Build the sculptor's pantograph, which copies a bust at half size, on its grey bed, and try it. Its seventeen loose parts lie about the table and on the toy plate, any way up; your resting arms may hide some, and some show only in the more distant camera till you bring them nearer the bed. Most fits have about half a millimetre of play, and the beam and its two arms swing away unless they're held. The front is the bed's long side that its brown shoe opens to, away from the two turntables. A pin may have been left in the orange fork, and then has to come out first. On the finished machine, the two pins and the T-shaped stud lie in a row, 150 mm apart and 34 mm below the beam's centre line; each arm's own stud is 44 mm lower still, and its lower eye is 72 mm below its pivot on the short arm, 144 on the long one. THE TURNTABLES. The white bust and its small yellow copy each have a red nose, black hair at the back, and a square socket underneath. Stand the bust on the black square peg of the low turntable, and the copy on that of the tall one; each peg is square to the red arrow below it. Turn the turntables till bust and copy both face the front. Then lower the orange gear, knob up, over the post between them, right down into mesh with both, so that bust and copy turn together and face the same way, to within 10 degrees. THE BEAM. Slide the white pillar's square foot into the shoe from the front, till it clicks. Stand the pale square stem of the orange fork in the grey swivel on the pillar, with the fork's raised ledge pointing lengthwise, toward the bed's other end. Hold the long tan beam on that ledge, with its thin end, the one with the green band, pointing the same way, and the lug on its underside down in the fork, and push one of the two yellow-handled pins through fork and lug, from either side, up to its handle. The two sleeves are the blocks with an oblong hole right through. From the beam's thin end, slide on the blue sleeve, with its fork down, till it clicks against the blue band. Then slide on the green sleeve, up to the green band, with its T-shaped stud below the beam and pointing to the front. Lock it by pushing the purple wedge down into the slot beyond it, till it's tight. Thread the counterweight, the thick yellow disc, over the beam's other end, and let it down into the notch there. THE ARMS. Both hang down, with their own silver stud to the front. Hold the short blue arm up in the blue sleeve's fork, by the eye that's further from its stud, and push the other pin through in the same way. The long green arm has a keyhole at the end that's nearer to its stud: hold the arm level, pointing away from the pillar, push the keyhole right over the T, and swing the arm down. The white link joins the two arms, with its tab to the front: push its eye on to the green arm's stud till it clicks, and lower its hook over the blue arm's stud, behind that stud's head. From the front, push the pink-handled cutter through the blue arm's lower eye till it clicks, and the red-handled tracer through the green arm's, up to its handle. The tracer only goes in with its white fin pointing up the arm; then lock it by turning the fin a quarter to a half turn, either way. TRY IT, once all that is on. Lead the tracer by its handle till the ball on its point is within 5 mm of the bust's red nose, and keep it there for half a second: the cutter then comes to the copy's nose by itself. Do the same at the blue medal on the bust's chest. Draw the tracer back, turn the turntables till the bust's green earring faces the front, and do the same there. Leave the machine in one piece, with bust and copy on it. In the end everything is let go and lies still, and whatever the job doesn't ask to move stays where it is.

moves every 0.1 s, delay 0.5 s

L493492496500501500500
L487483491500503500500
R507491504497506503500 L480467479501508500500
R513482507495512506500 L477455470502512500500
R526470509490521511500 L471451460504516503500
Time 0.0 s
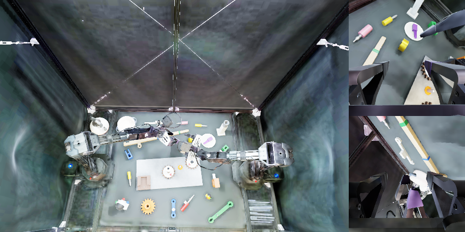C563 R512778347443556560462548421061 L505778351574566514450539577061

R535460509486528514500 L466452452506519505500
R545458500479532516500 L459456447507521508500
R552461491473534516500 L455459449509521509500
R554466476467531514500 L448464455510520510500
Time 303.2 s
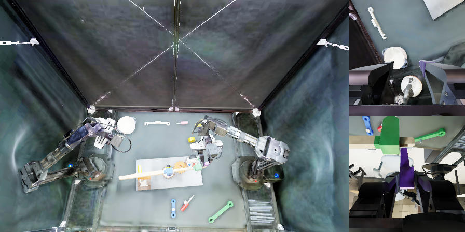C563 R540741299508570429599502513021 L423750344526594524542467584043

R500505500
R500506500
R501507500
R500508500
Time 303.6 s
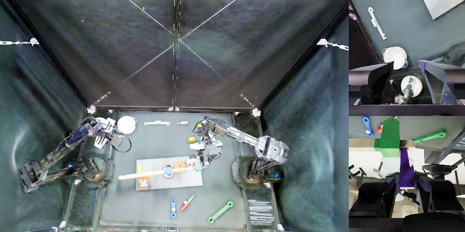C563 R540742299508570429599502513021 L423750344526594524542467584043

R501507500
R500508500
R500508499
R501508499
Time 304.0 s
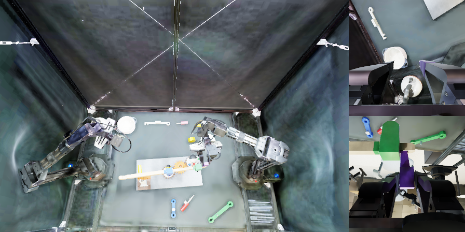C563 R540744299507570429599502513021 L423750344526594524542467584043

R501508500
R501507500
R501508500
R501508500
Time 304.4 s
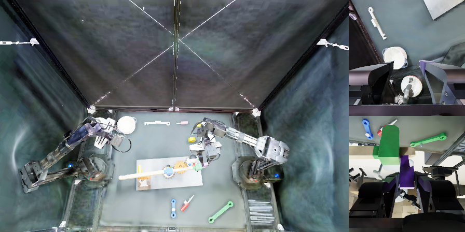C563 R540746300507570429599502513021 L423750344526594524542467584043

R501509501
R502510501501500498500
R502510503
R502508503
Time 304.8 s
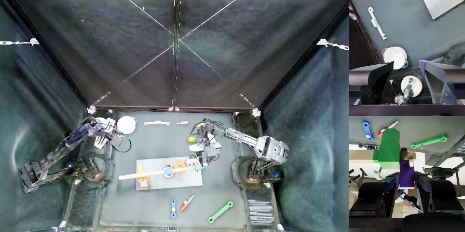C563 R539748300507570429599503512021 L423750344526594524542467584043

R502509504503501498500
R503510505503500497500
R503510505504500497500
R503511506504501496500
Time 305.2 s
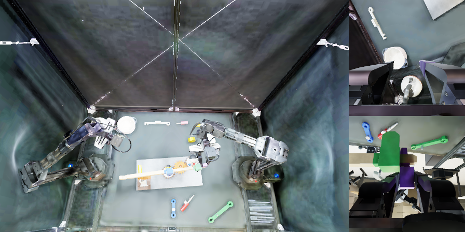C563 R539751300507570429599503512021 L423750344526594524542467584043

R503510505503501496500
R503510504503501497500
R503510504503501497500
R503509504502501496500
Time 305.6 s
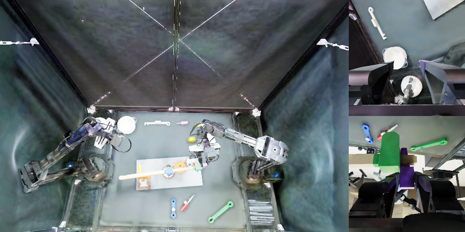C563 R539751300507571430599503513021 L423750344526594524542467584043

R503506502501500497500
R502504501500500498500
R502503500
R501501499499500499500
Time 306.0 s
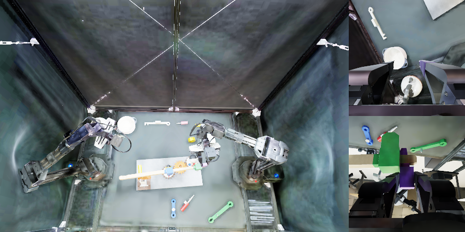C563 R539752300507572431599503513021 L423750344526594524542467584043

R501499497498500499500
R501499497
R501500498
R502501499
hold
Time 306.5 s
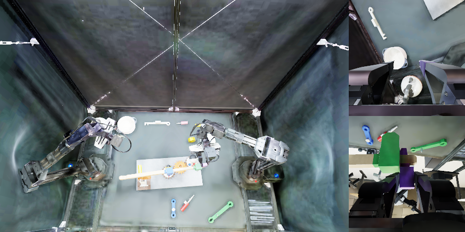C563 R539751300507571430599503513021 L423750344526594524542467584043

hold
R501501499
R501501500
R501502500
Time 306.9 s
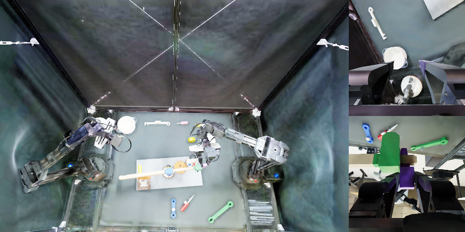C563 R539751300506570429599503512021 L423750344526594524542467584043

hold
R502501500
R502501500
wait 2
R501501499
R501501499
R501501499
R501501500
R502501493499502499490 L511498504499497498500
R502500487500505500490 L521497508497495496500
R501499483500506500490 L541493513495491493500
R501499481500507500490 L555492515493488490500
R501498481500507501490 L568494515492486489500
R501498480501507501490 L574496514491486489500
R500498481501507500490 L576501511491487489500
R500498481500506500490 L576504509490487489500
R500498482500506501490 L576509507491487490500
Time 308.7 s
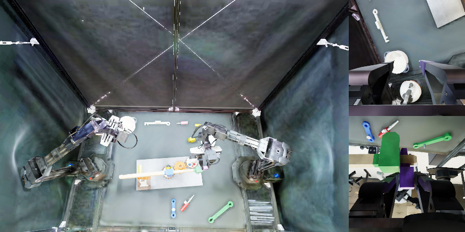C563 R540751295502570429600503506021 L435750348529593521531470590043

R499498482500506501490 L575512506491488490500
R499498488500504501490 L573517503492490491500
R499498494 L571521503493491492500
R500498498 L568526503494492493500
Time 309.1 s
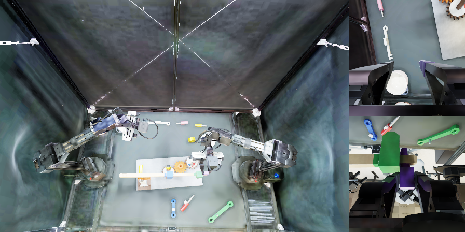C563 R540751288497571429600503498021 L461752353535592516510480597043

R500498498 L566530502494492493500
R500498498499501501524 L562533502496494494500
R500497498499500501524 L559536503497495494500
R500494502499500501516 L553538503498497494500
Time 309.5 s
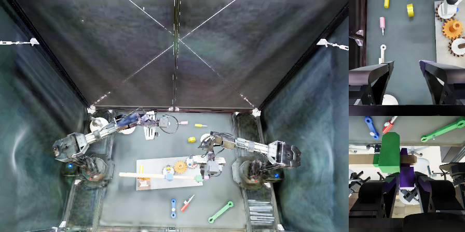C563 R539751284493571430600503493021 L486762355540591511494491599043

R500490505 L547537503499498495500
R498483508 L538532504500498496500
R497477510 L532526503501499496500
R497471509 L524512503501500495500
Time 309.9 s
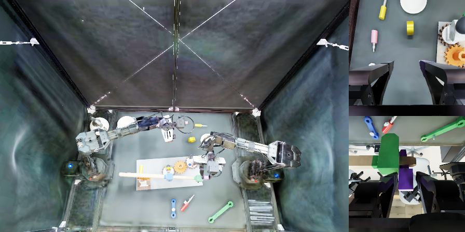C563 R540751284493571430600502493041 L507779356542590508486498599043

R497467509 L519504503501500495500
R498465509500502502500 L513492502502500496500
R499464509501502501500 L509485501502500496500
R512466503505510492500 L507482501502500496500
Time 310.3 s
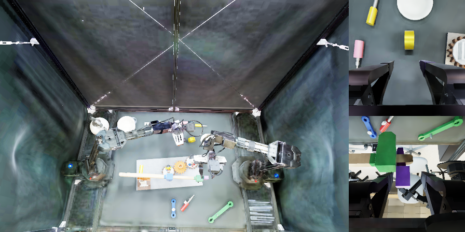C563 R541748285495570429600501494044 L520797357543590507483501599043

R525469496508518482500 L506482501501500496500
R534478489512526477500 L506481501502500496500
R537486483515530475500 L506480502502500496500
R533495481516534476500 L505481501502500496500
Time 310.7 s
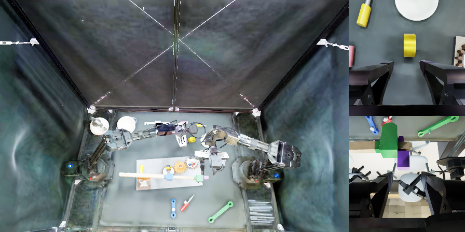C563 R541737288495571430600500493044 L523803357543590507483501599043

R531502481515536477500 L505481500501500496500
R525509482515538480500 L505482500501501496500
R521512483515539483500 L505481501502501496500
R515515482513539487500 L505482501502500496500
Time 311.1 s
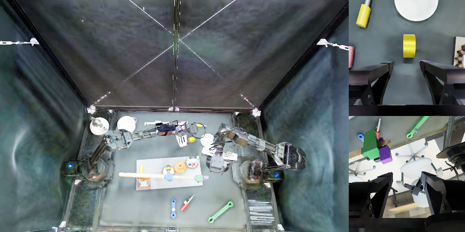C563 R551731286498581441587473459044 L523803357543590507483501598043

R511517482512539491500 L504482501502500497500
R506518480510539495500 L504482502502500497500
R503519478508538498500 L504482501501500497500
R501518474505535502500 L505481500501501496500
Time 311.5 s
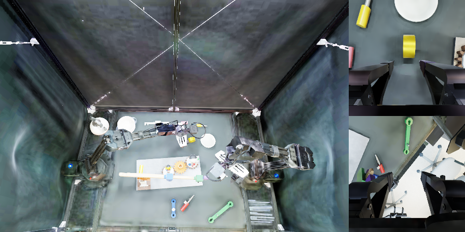C563 R561734280499591459544464418044 L524803357544590507483501598043

R499518472503532504500 L505481501501500496500
R498515472500525506500 L505481501502500496500
R497512474498520506500 L504482502502500496500
R497508479498514505500 L504481501502501497500
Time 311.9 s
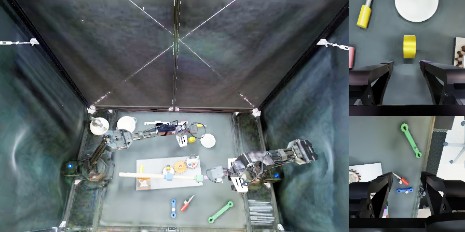C563 R565741274492596474492474404044 L524803357544590507483501598043

R498505483498509505500 L504482500501500497500
R497502489498504504500 L504481500502500497500
R497500494499501503500 L505481502502500496500
R496499498 L505482501502501496500
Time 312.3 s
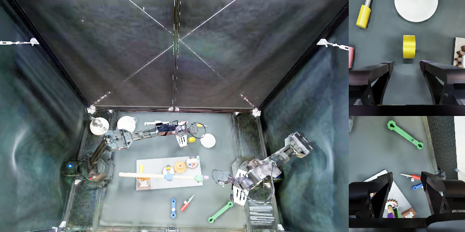C563 R565746266482596481460475412044 L524803357544590507483501598043

R497499498 L505481501501500496500
R498499498 L504481501501500496500
R497498498 L504481501502500497500
R497499498 L504483502502501497500
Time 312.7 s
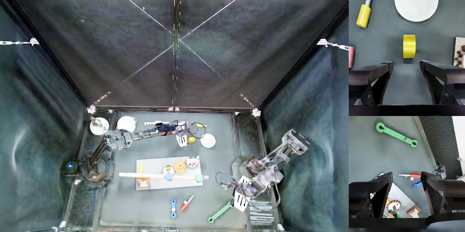C563 R565748261476595481451471418044 L524803357544590507483501598043

R497498498 L504482501502501497500
R498498498 L505482501502501496500
R497498498 L504482501501500496500
R498498498 L504481501501500496500
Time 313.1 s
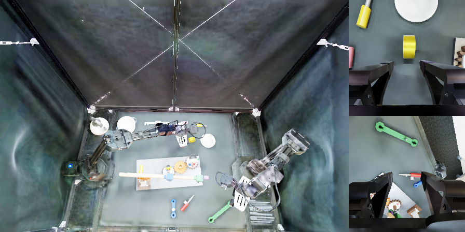C563 R565748261476595481451472418044 L524803357544590507482501598043

R497498498 L504482501502501497500
R497498498 L504482502502500497500
R497498498 L504482501502501497500
R497498498 L504482501501501497500
R497498498 L505481501501500496500
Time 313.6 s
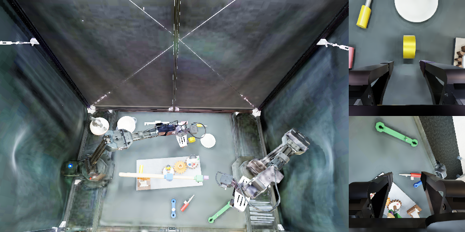C563 R565749261476595481451472418044 L524803357544590507482501598043

R498498498 L505482502502500496500
R498498498 L504482502502500496500
R498498498 L504482501502500497500
R498498498 L504482501502501497500
R498499498 L504481501501501497500
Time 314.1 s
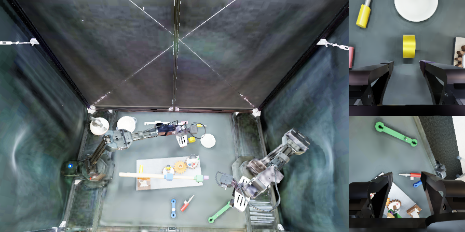C563 R565748261476595481451471418044 L524803357543590507483501598043

R498499498 L504483501501500497500
R498498499 L504481501502501496500
R498498498 L505481501502500496500
R498498499 L504481502502500496500
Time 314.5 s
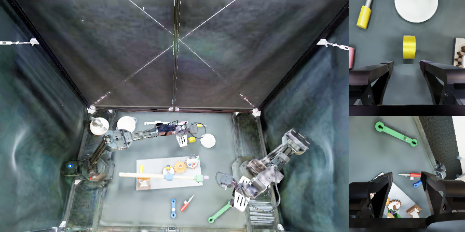C563 R565748261476595481451471418044 L524803357544590507483501598043

R498498499 L504482501502500497500
R498498499 L503483501501500497500
R498498499 L509484501502501496500
R498498499 L513485502502501495500
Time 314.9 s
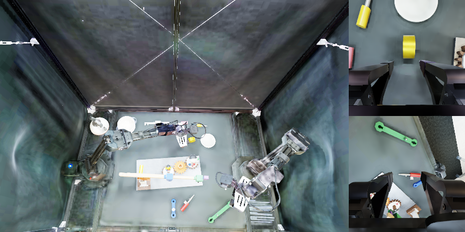C563 R565748261476595481451471418044 L524803357544590507483501598043

R498498499 L513483502502501494500
R498498499 L513483502503501494500
R498498498 L514482501503501494500
R498498498 L515482502503501494500
R498498499 L512482501502501495500
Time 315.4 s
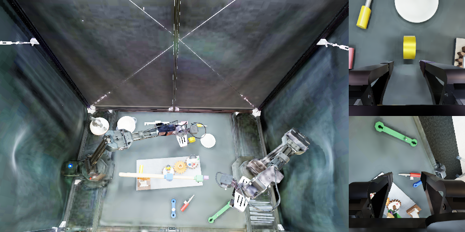C563 R565748261476595481451471418044 L525804358544589507483501598043

R498498498 L512482502503501495500
R498498498 L513482501503501495500
R498498499 L514482502503501494500
R498498499 L511481501502501495500
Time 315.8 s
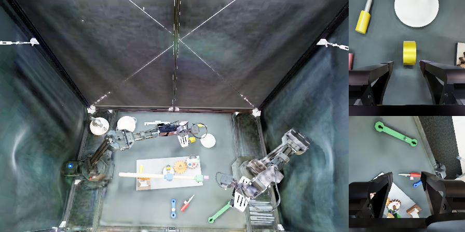C563 R565748261476595481451471418044 L527804358546588508483500599043

R498498499 L509481500502500496500
R498498498 L506480501502500496500
R498499499 L506479501502500496500
R498498498 L506479501502501496500
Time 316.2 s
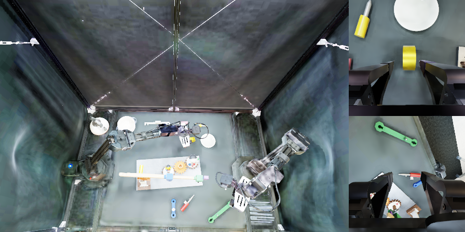C563 R565748261476595481451471418044 L530805358548587508484500599043

R498498499 L505480500501501496500
R498498499 L506479501501500496500
R498498499 L505479501502500496500
R498498498 L505480502502500496500
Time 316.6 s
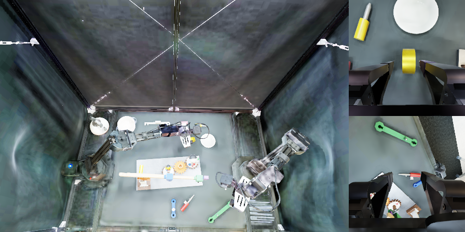C563 R565748261476595481451471418044 L531806358548587509484499599043

R498498499 L506479500502501496500
R498499499 L505480501502500496500
R498498499 L505480502501500496500
R498498499 L504480501502500496500
R498498499 L505480501502500496500
R499499499 L505480501502500496500
R498498499 L504481500501501497500
R498499499 L503481501501500497500
L503481501501500497500
R499499499 L505480501502500496500
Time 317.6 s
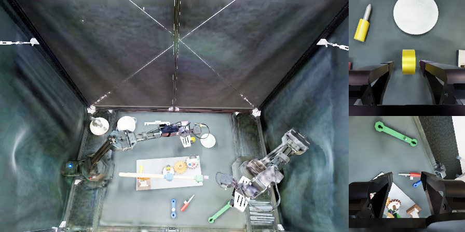C563 R565748261475595481451471418044 L531805358549587509484499599043

L505480501502500496500
R499499499 L505480501502501496500
L504481500501501497500
L504480500501500497500
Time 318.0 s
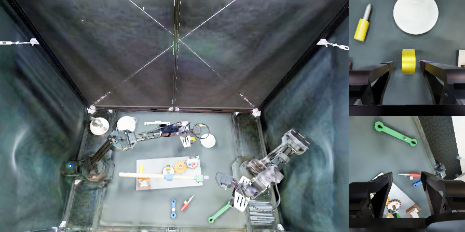C563 R565748261475595481451471418044 L531805358548587509484499599043

L504481501501500496500
L505480501502500496500
R499499499 L505479501502500496500
L505480501502501496500
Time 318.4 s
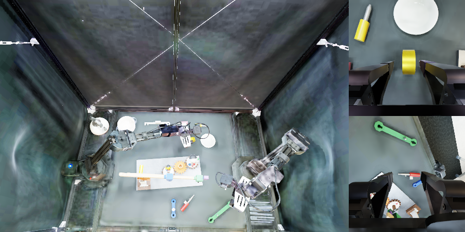C563 R565748261475595481451471418044 L531805358549587509484499599043

L504480502502500496500
L504480501502500497460
L504480501502500497460
L504480501501500497471
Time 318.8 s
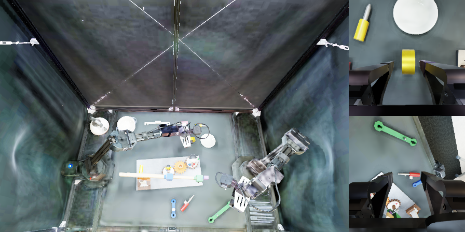C563 R565748261475595481452471418044 L531805358549587509484499599043

L505480501501500496484
L505480501502501496484
L505480501501500496484
L505480502501500496490
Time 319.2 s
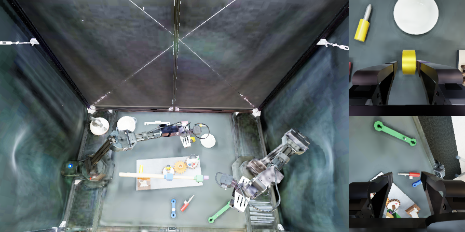C563 R565748261475595481452471418044 L531805358548587509484499599017

L505479502502500496490
L505480502502500496490
L505480502502500496490
L504480502502500496490
L504480502501500496490
L504480502501500496490
L504480501502500496490
L504480501502500496490
L504480502502500496490
L504480502501500496490
L504480502501500497490
L503481501501500497490
L504480502502501496490
L504480501502501496490
L504480503502500496490
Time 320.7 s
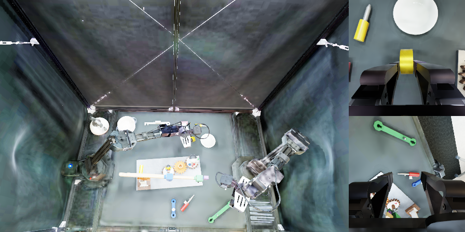C563 R564748261475595481452470418044 L531805358548587509484499599017

L504481502501500496490
L504480502501500496490
L504480502502500496490
L504480503502500496490
L504480503502500496490
